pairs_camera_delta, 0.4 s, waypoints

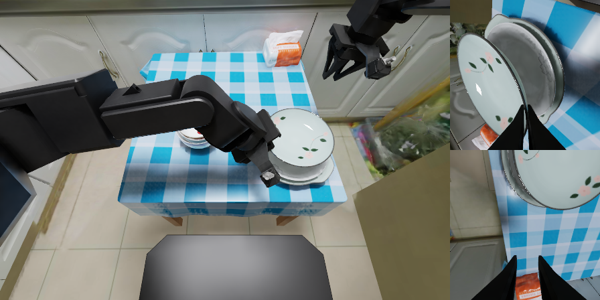R 247 -174 461, -16 48 86, -99 -8 -14, 25. L 101 -9 460, 59 19 79, -73 54 42, 4. Base. Camera 489, -1 -49 -87

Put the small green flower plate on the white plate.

R: position x=+0 y=+0 z=+0 rotation rx=+0.6 ry=+0.3 rz=-0.2 grip=+1 | L: position x=+1 y=+7 z=+11 grip=-4 | base forward=+0 left=+0 turn_left=+0.0
